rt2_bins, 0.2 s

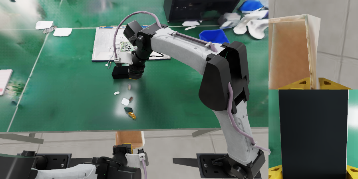R 396 8 44, 8 32 -94, 100 -1 8, 48. L 60 18 -60, 49 -35 -80, -87 -15 -47, 4. Camera 28 -9 563, 46 1 -89, 0 -100 -1

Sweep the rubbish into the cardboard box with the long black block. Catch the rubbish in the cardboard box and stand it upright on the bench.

0 128 128 128 128 128 128 245 128 129 127 128 127 127 255
